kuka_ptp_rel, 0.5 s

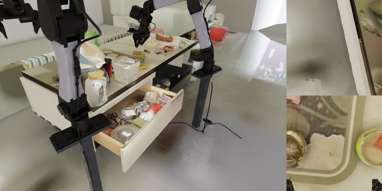R joints 28 114 97 -55 3 10, 405 -196 110, 30 9 -95, 30 -96 0, 59. L joints 13 78 100 -84 5 10, 278 451 304, 48 2 -88, 3 -100 -1, 94. Camera -516 546 458, 65 -55 -53, -65 -76 0

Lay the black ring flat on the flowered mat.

R: PTP_REL {A1 -21.65, A2 -6.62, A3 -5.96, A4 -3.40, A5 -3.84, A6 -16.47}
R: GRIP(59.5)
